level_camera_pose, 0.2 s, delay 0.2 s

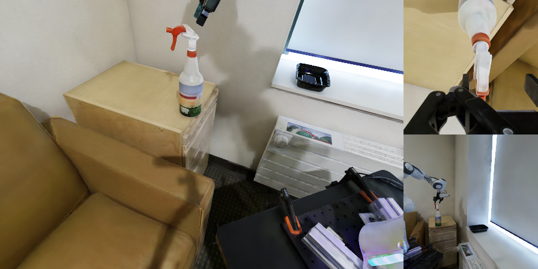R 3 148 621, -42 90 -7, 11 -3 -99, 69. Camera 482, 5 69 72, 100 -7 0
R501537405458590493511497401069

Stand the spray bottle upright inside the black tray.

R497551408458591495511500401069
